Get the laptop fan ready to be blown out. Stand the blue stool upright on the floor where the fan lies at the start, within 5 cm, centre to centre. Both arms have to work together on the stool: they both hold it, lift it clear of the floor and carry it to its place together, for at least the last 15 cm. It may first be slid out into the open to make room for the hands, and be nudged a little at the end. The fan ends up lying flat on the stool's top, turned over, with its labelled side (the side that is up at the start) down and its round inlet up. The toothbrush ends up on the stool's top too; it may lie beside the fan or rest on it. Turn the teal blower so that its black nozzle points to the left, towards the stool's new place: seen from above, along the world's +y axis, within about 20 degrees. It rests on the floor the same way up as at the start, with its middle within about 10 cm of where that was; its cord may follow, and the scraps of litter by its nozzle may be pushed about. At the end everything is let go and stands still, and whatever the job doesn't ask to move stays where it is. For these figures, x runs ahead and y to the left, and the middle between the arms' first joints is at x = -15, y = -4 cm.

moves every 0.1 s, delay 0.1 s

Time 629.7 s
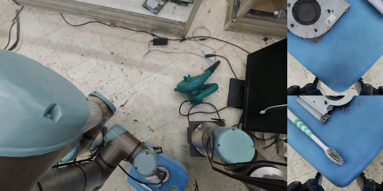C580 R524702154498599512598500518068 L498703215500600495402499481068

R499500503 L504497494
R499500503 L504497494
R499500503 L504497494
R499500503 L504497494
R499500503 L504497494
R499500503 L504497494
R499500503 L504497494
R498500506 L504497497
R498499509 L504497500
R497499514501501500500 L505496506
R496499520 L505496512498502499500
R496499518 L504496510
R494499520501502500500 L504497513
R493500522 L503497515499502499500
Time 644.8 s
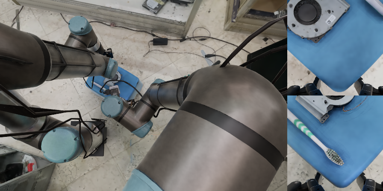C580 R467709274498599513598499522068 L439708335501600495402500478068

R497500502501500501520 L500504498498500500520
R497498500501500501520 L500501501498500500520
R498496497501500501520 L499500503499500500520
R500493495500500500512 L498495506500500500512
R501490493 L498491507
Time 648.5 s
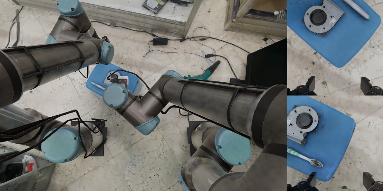C580 R479692282502600508599499485087 L437692341501600494402500478087

R582503554490566499500
R590503551489572498500
R597502546488577498500
R603502539487581498500
R607501531487585498500
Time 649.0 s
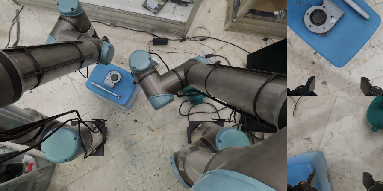C580 R504693299505600495564493424087 L437692341501600494402500478087

R609500522486588497500
R608498513485590497500
R606497504484592497500
R602496496483592497500
R596495488482593498500
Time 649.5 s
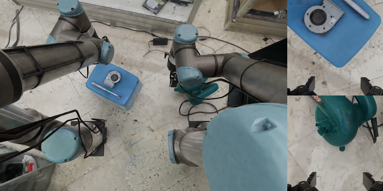C580 R537692306495598479478478405087 L437692341501600494402500478087

R590494482481592499500
R582493477480591499500
R574492473479588500500
R567492471479585501500
R559491469479582502500
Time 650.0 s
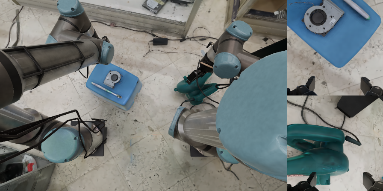C580 R563690301473593474412466468087 L437692340501600494402500478087

R552491470479578504500
R545491471480573505500
R538491473480568506500
R532491475482562506500
R527491478483555506500
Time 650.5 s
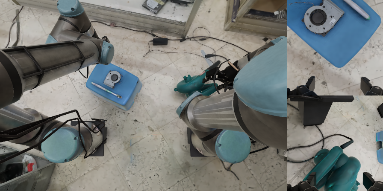C580 R577688293455587483415464539087 L437692340501600494402500478087

R522492481486548506500
R517493484488540506500
R513495488491532505500
R509496491493523504500
R505498494496514503500
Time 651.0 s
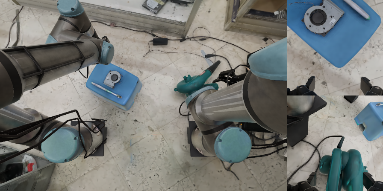C580 R584685288444583495448469580087 L437692340501600494402500478087

R502499497497508502500
R500500498499504501500
hold
hold
hold
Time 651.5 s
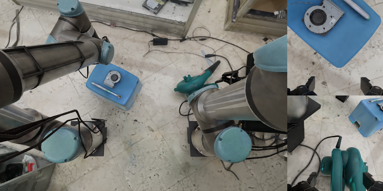C580 R585685287443582498454471584087 L437692340501600494402500478087

hold
hold
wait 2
R500503501500500500460
R499506501500500500460
R498511501500500500460
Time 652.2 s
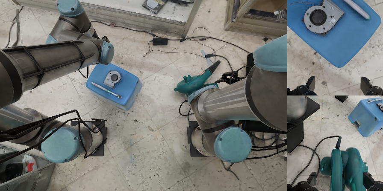C580 R585685287443582498455470584087 L437692340501600494402500478087

R497515501
R496518501500500500469
R495520501500500500484
R495521501
R495522501
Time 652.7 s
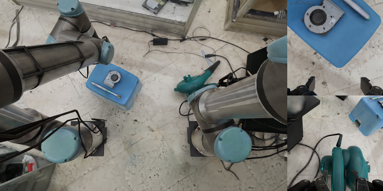C580 R584690287443582498455470584048 L437692340501600494402500478087

R496517500
R496516500
R495515500
R496513500
R495513500
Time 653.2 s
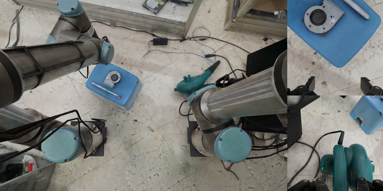C580 R582695287443582498455470584048 L437692340501600494402500478087

R494513500
R494513500
R495510500
R495509500
R495508500
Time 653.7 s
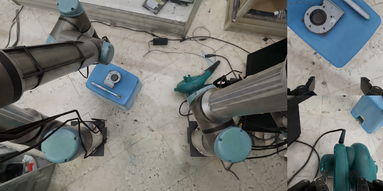C580 R581699287443582498455470584048 L437692340501600494402500478087

R495508500
R494508500
R495507500
R495507500
R496506500
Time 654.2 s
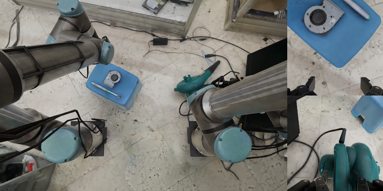C580 R579701287443582498455470584048 L437692340501600494402500478087

R496506500
R496505500
R496505500
R497505500
R497504500
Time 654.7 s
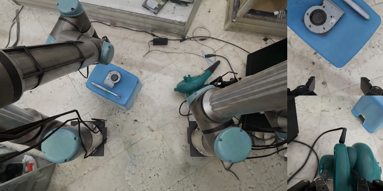C580 R578703287443582498455470584048 L437692340501600494402500478087

R497504500
R497503500
R497503500
R498503500
R498504500
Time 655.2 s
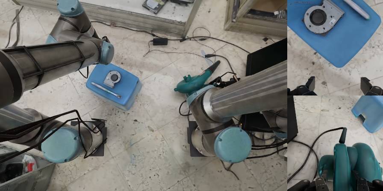C580 R578703287443582498455470584048 L437692340501600494402500478087

R498504500
R497504500
R497504500
R497503500
R498502500
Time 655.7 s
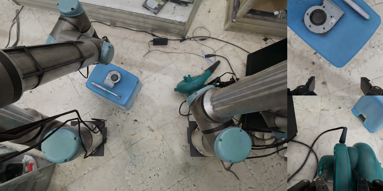C580 R577705287443582498455470584048 L437692340501600494402500478087

hold
hold
hold
R500500500499500500460
R500499500499500500460
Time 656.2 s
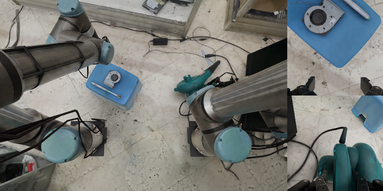C580 R577705287443582498455470584048 L437692340501600494402500478087

R500499500500500500460
hold
R500496501501500501460
R498493504502501502466
R496490507503502502466
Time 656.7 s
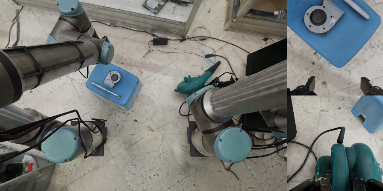C580 R576704287442582498455470584034 L437692340501600494402500478087

R495487509504502503466
R494486511503502502490
R493484512502502501490
R493484513
R493484514499500498490
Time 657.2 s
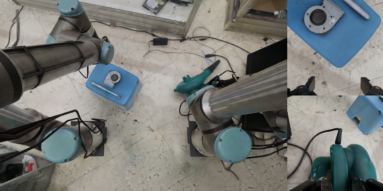C580 R574700290440580501457467584031 L437692340501600494402500478087

R494483514497497497490
R494483514495495495490
R495483514494491494490
R496483514493489493490
R497483513492485493490
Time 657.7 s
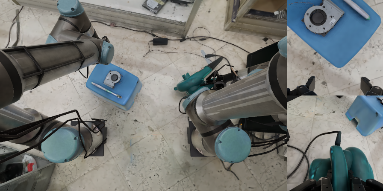C580 R572696294444582494452473583031 L437692340501600494402500478087

R498484513493483493490
R499485512494482494490
R500487510495481494490
R500491508496486496490
R500494505498490497490
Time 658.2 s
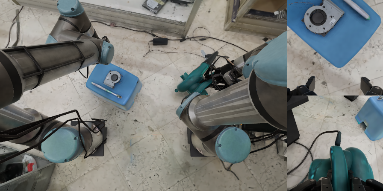C580 R571692297452585480436482575031 L437692340501600494402500478087

R501497503499494498490
R501498502
hold
hold
hold
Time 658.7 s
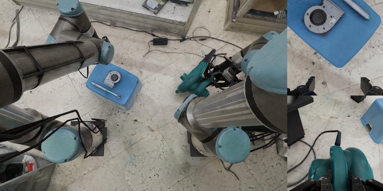C580 R571691298454586476432484572031 L437692340501600494402500478087

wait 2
R501499500500496500490
R501499501499491500490
R503499502499484499490
R503499502499478499490
R505499502499473499490
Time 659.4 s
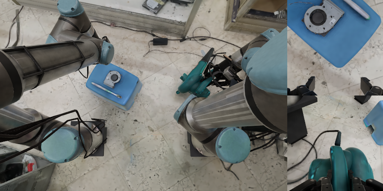C580 R572690298457586472426484565031 L437692340501600494402500478087

R506499503499470499490
R507500502499469499490
R507500502500468500490
R508500502500467500490
R508500502500467500490
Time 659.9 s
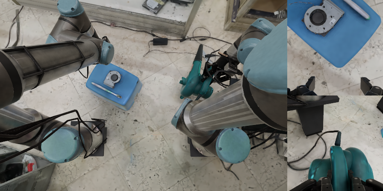C580 R574690299469586460409485539031 L437692340501600494402500478087

R508500502500466500490
R508501502499466500490
R509501502499466500490
R509501502499466500490
R509500502500466500490
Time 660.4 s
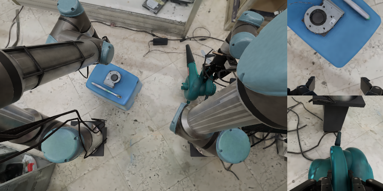C580 R576690300485586451401485505031 L437692340501600494402500478087

R509500502500466500490
R510500502500467500490
R510500502500467500490
R510501502500467500490
R510501502500466500490
